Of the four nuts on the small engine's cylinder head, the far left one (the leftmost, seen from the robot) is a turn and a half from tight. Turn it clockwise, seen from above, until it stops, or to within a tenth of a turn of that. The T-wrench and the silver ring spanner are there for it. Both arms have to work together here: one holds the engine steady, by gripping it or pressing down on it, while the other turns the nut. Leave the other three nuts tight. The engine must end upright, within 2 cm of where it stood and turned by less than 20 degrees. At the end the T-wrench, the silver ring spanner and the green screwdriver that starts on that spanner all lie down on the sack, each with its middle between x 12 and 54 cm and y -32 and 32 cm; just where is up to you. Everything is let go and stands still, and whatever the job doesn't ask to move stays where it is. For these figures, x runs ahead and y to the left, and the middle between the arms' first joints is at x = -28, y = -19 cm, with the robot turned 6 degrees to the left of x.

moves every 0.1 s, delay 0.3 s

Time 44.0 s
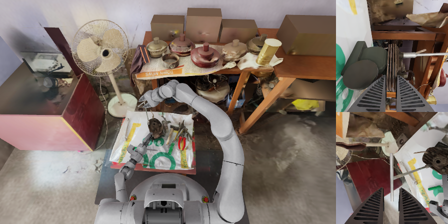C552 R447720440439572533554568451035e557666349 L460793425546500589499400500023e425765270

R492508502500500500495
R497504501500500500471
R498501500500500500472
R499499500500500500491
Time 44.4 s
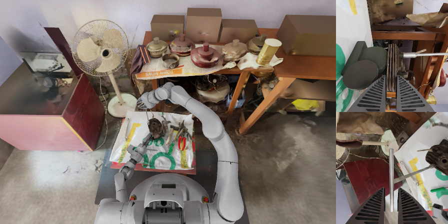C552 R442725442439572533554568451028e551671350 L460793425546500589499400500023e425765270

R499499500500500501491
R499499500500500501491
hold
hold
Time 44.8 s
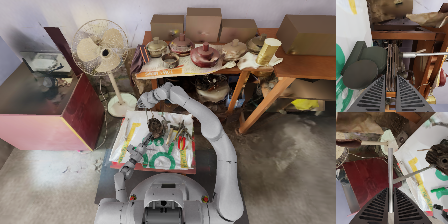C552 R442726442439572533555568451010e551672351 L460793425546500589499400500023e425765270

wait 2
R500501498497504502491
R502503497493509504491
R501503498487515507491
R499503500483520509490
R497503503483522511489
